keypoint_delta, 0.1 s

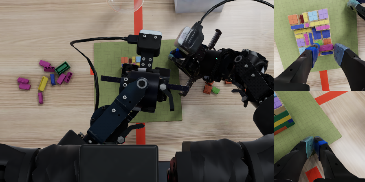R 67 829 334, -68 62 39, 50 0 86, 0. L 8 781 263, 5 92 40, 99 0 -14, 23. Camera 849, -1 96 29, 100 1 0

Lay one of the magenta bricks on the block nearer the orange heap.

R500500500 L501503501490500501510501498
